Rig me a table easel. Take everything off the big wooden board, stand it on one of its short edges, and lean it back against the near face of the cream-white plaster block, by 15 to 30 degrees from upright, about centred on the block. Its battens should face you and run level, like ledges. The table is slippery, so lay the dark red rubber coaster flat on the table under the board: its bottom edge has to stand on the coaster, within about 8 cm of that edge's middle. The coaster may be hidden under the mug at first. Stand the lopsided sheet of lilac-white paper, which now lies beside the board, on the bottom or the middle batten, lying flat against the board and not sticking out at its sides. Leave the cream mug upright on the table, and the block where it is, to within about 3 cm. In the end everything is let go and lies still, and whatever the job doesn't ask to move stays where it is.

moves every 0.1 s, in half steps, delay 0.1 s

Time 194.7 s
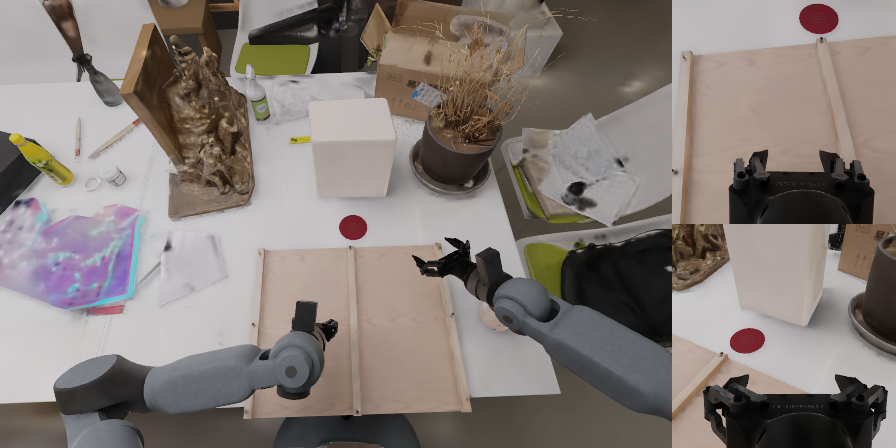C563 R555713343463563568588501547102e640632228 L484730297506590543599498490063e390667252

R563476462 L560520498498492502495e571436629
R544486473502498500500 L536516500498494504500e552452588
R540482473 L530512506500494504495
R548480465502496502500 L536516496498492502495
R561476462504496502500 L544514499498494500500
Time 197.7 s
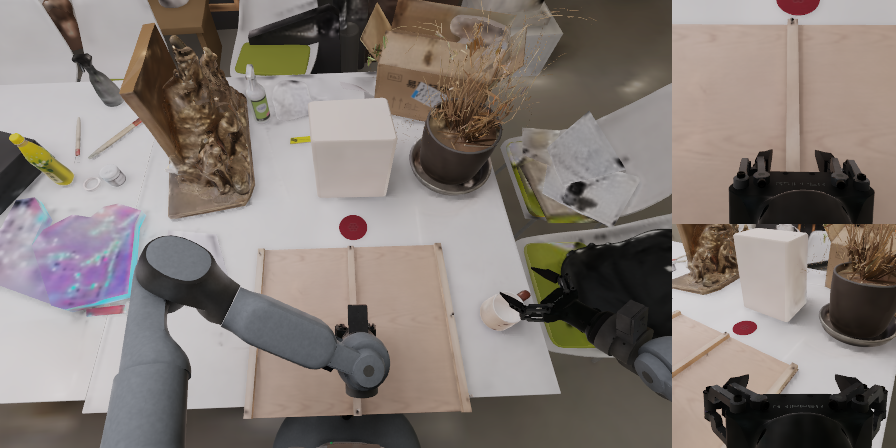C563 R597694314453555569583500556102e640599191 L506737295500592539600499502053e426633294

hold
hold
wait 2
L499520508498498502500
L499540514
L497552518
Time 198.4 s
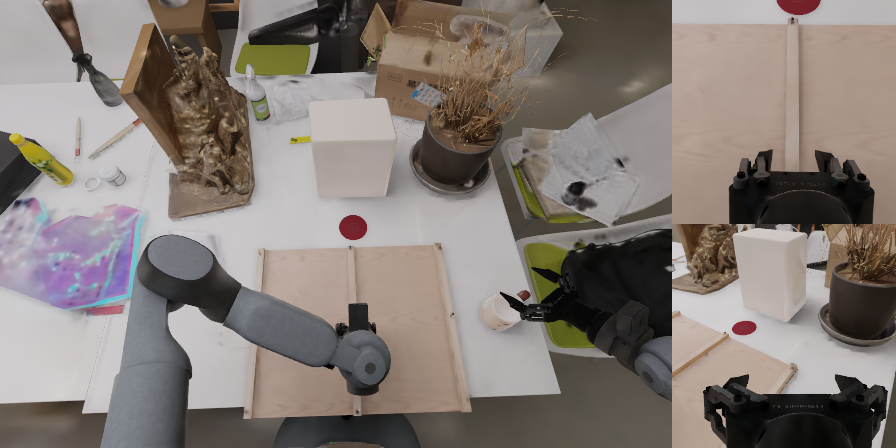C563 R597694314453555569583500556102e640599191 L506740296499592539600499503053e427633294

L497552520
L497542518
L497532514
L500516506500502500460
L500506500500502500460
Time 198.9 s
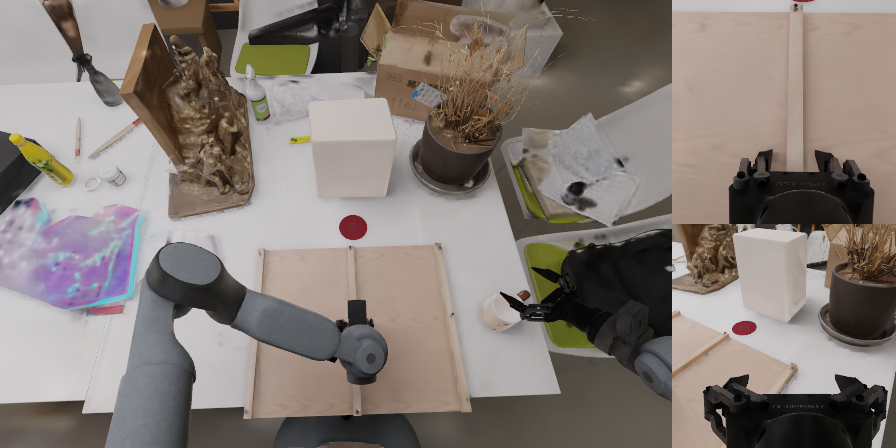C563 R597694314453555569583500556102e640599191 L506749300499592539600500504053e428638293

L500502498500500500460
L498502498500500500476
L498502498500500500481
L498502498500500500481
L498502498500500500481
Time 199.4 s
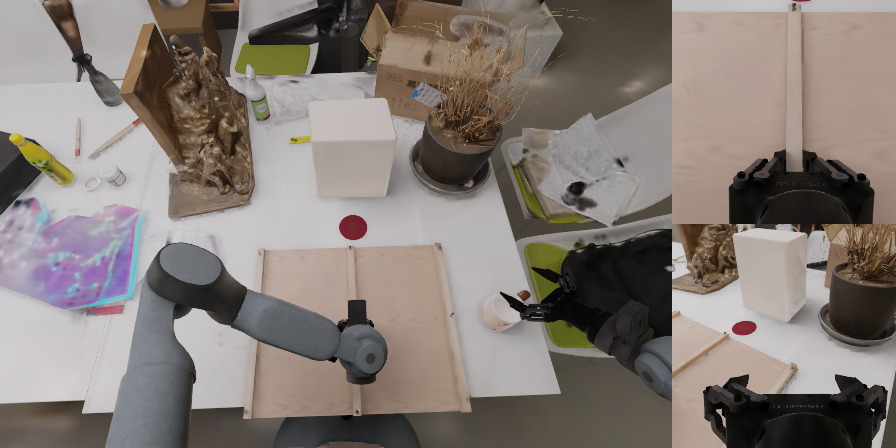C563 R597694314453555569583500556102e640599191 L506750300499592539600500503020e428638293

L498488500
L498476500
L498456504
L501442512
L503442514
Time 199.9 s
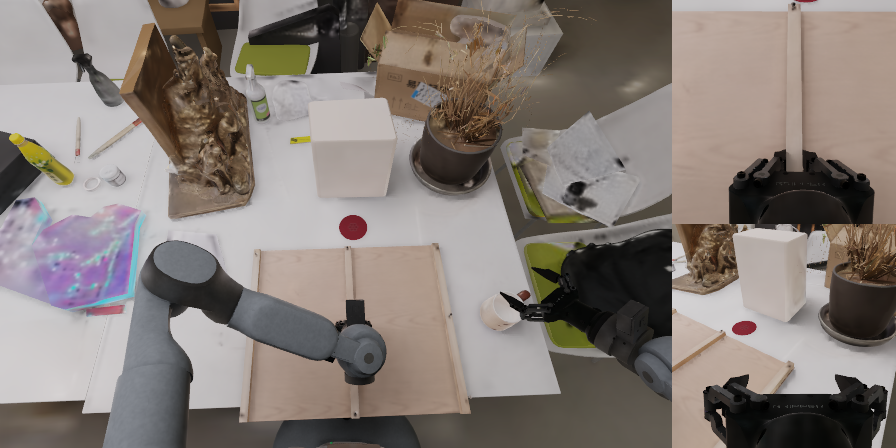C563 R597694314453555569583500556102e640599191 L504746299498593538600501503020e426636294

L501450512
L503468508
L507482509e504480506
L508490507e506484504
L508490507
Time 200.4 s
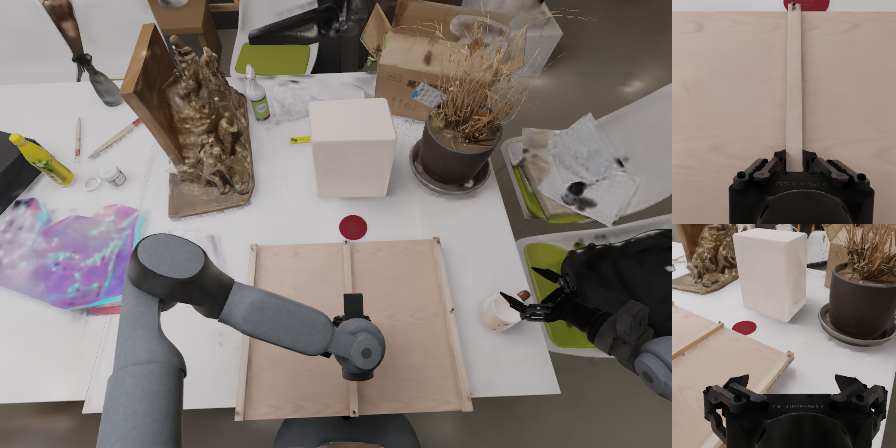C563 R597694314453555569583500556102e640599191 L503739300498593538600501504020e424631294

L508490507
L508490507
L508492507
L506494504
L504496502
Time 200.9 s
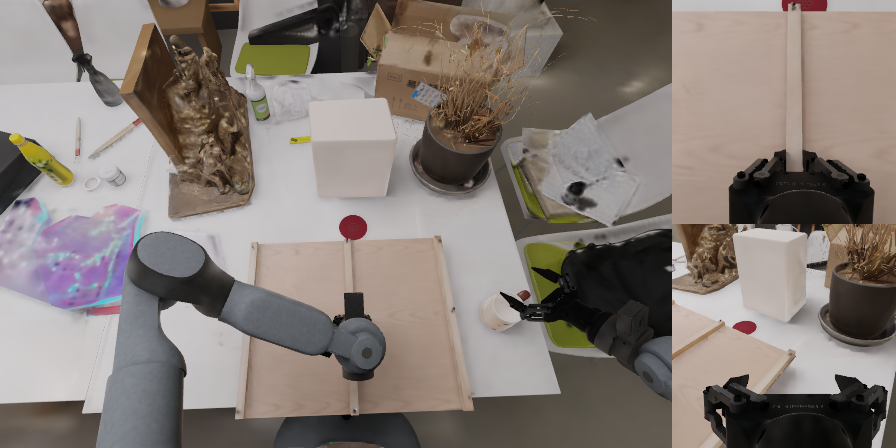C563 R597694314453555569583500556102e640599191 L504739301498592538600500503020e425630295

hold
hold
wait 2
L485484507500506506490
L473470514499512512490
L454452527501516520490
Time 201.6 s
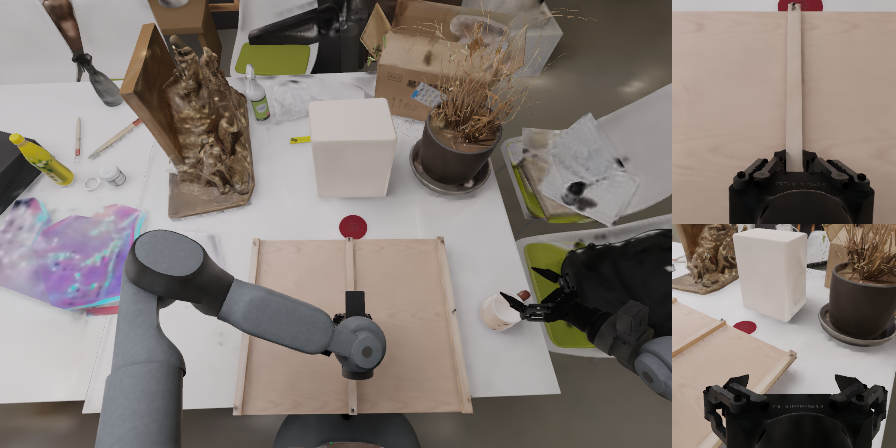C563 R597694314453555569583500556102e640599191 L503736302498592538600502500020e424627295

L448444533503520522490e494420506
L445436536504524524490e494410502
L443434538504526526490
L445434538506526526490
L449436541506526524490
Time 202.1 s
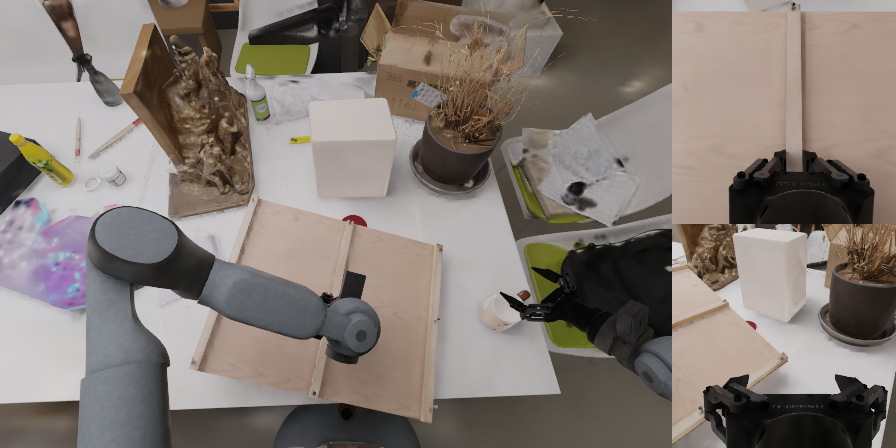C563 R597694314453555569583500556102e640599191 L492721310488590542595522479020e423609295

L457438543508526525490
L459438545510526525490e507416486
L465440548510528523490e511414483
L471440550510528523490
L476444553513528521490
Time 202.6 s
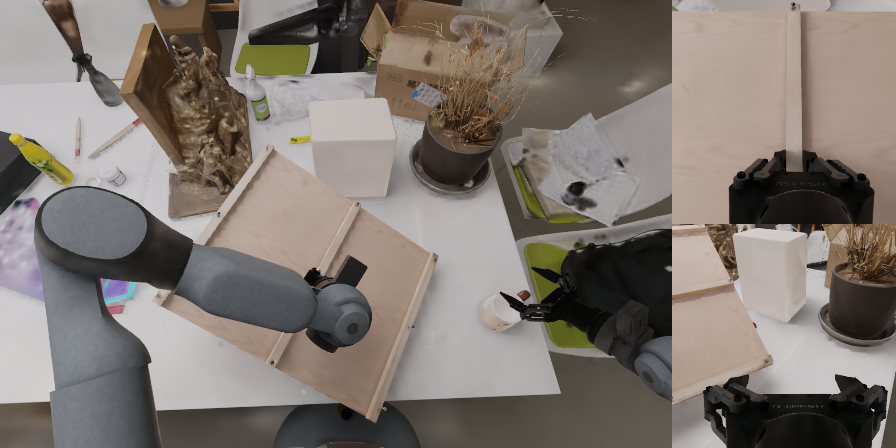C563 R597694314453555569583500556102e640599191 L483705321483583553580543458020e422590292

L482446555515528521490
L486450557515528519490e507444478
L488452559515528519490e507442478
L494452564517528517490
L498456566517528517490
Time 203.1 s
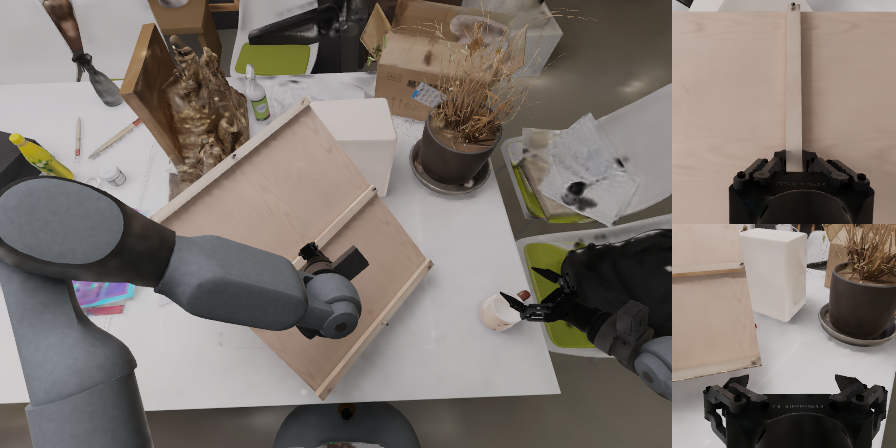C563 R597694314453555569583500556102e640599191 L482693334487574566558560445020e423577287

L503460568517528515490
L505462575519526513490e513466485
L498474552513514509490e521466487
L502476552513514509490
L512474565515520509490
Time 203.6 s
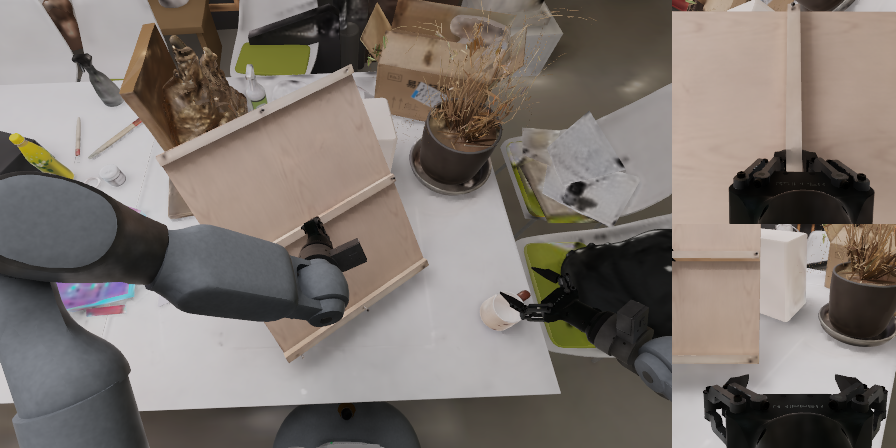C563 R597694314453555569583500556102e640599191 L485685347497564576538572441020e425571284

L506474561516514507490
L506476561516514505490e520486497
L518480567518520507490e524488500
L514476565518516507490
L511478569518514505490
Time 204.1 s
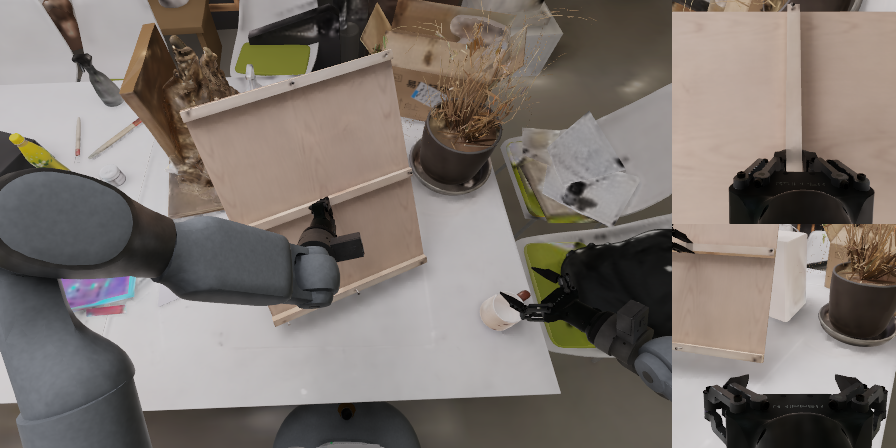C563 R597694314453555569583500556102e640599191 L490682358507557582524579443020e429569284

L519486569518518505490
L517484569516516505490
L517486571516514503490
L521486576520516503490e493538520
L521486576520516503490e487544521
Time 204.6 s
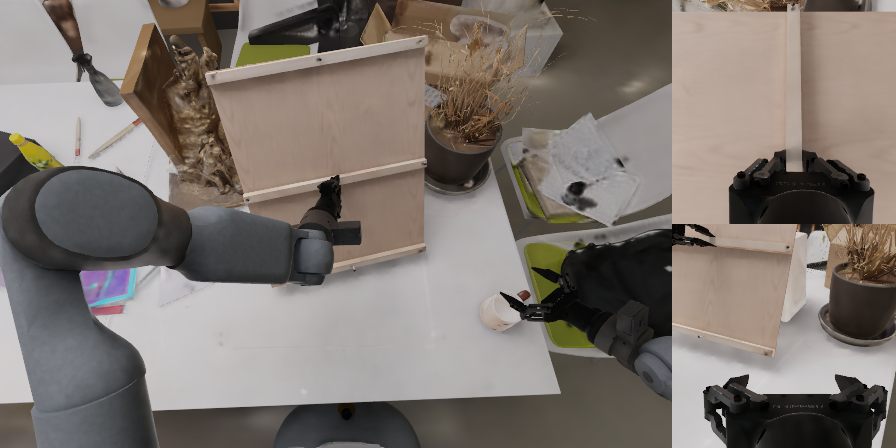C563 R597694314453555569583500556102e640599191 L497680372519547586512586450020e432571286

L517490577518514501490
L523488582518514499490
L519490573516512501490e491548519
L514492565514510501490e481552517
L506496559512506499490
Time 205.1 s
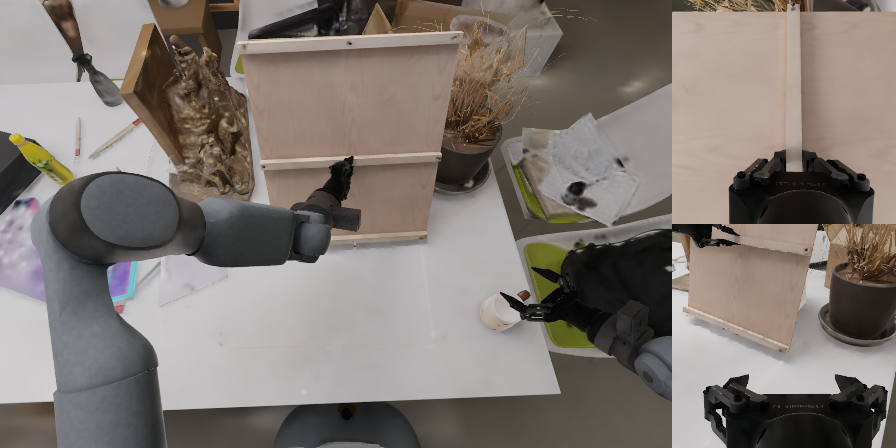C563 R597694314453555569583500556102e640599191 L507680388534536587501592461020e432582291

L504496552510504499490
L500490534508502499490
L494496526e480528505
L494502526502500500490e476532504
L492504526
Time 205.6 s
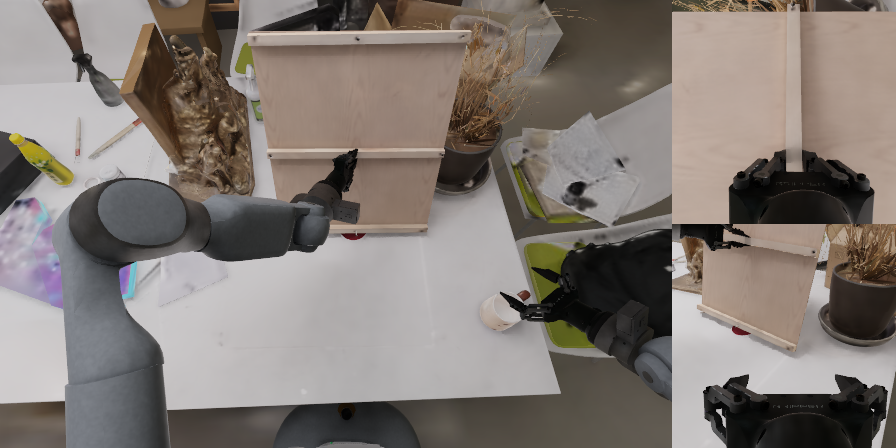C563 R597694314453555569583500556102e640599191 L509682395539532586500594465020e431589294

L490494525
L493494522502498498490
L495498520e486520501
L495496518e482522501
L491498517500498498490
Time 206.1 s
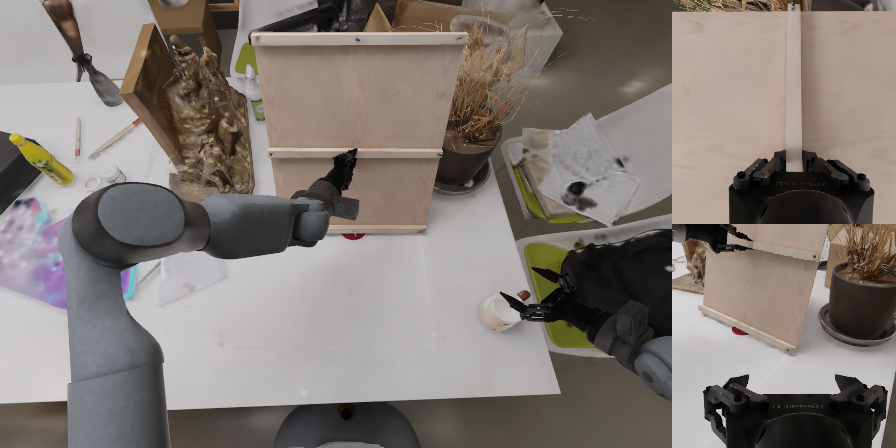C563 R597694314453555569583500556102e640599191 L509685398539534586499593463020e428593294

L491500517
L493498514
L493496510
L495496508
L495496508
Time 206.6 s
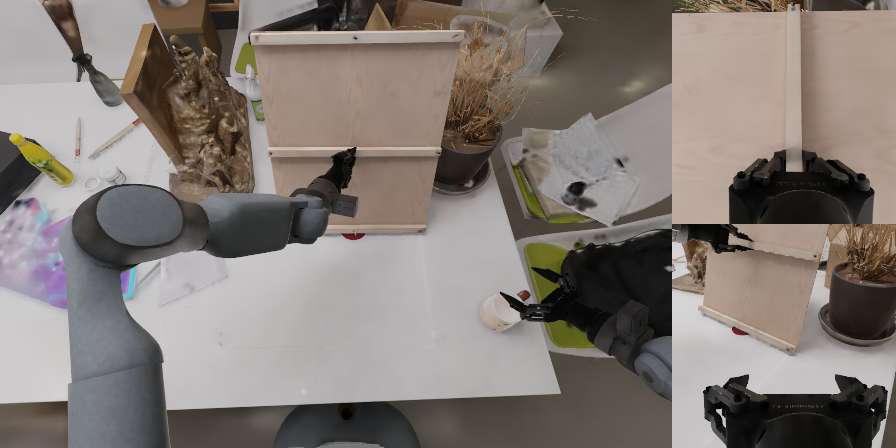C563 R597694314453555569583500556102e640599191 L508686399539535585500593462020e427595295

L496496506
L496496506
L496496506
L498496504
L498496504
L498496504
L498496502
L498496502
L498498502
hold
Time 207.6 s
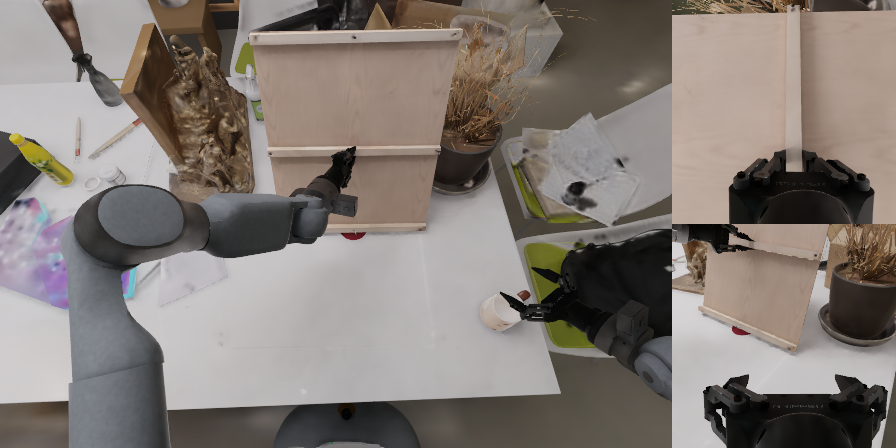C563 R597694314453555569583500556102e640599191 L508685399539534586500593463020e427595295

hold
L498498502500498500529
L498498502500498500529
L500500500498500500524
L500514494496500500508
L499518492
L499520492
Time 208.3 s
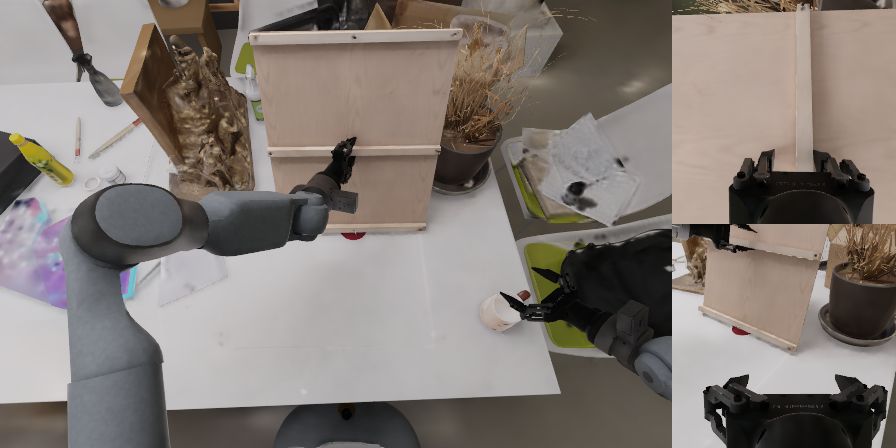C563 R597694314453555569583500556102e640599191 L508682401538532587501593465047e427595295

L499518492
L499516492
L498512494
L498510494
L500508496
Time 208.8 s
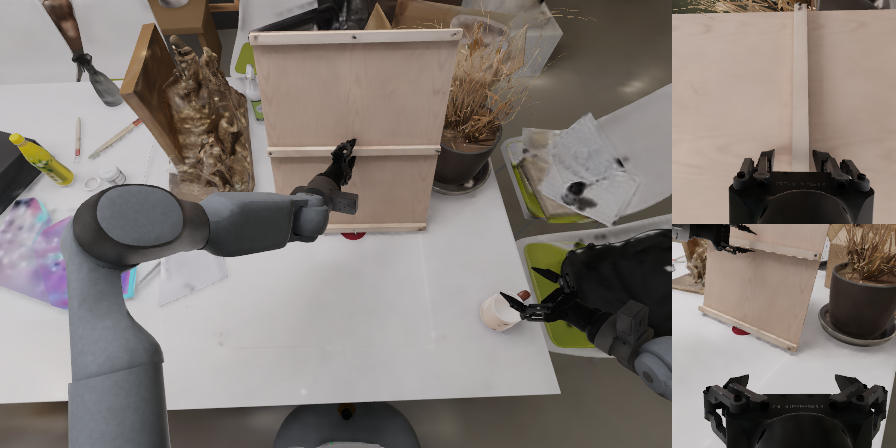C563 R597694314453555569583500556102e640599191 L508684400538533586501593464048e427595295

hold
hold
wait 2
L492490477
L481482455
L468482442498498498500
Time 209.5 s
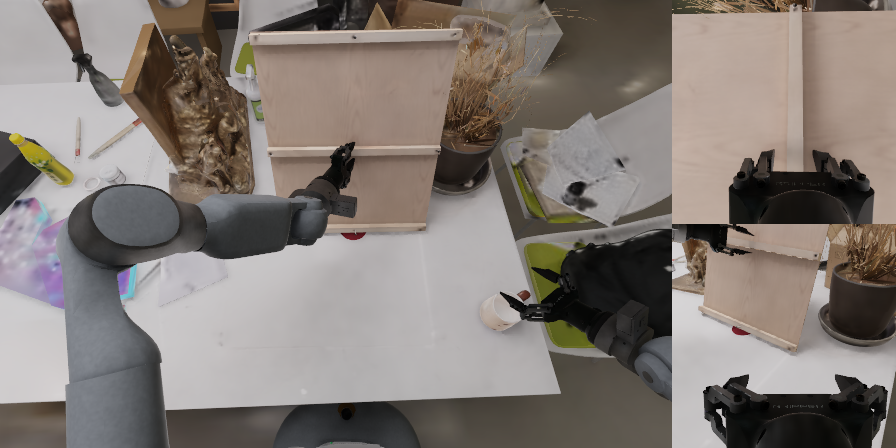C563 R597694314453555569583500556102e640599191 L507684397538534586501593463048e425594294

L462488439496498494500e437490478
L467494450498498494500e447498480
L461502459499494492500
L455508461497490488500
L444514464495488488500
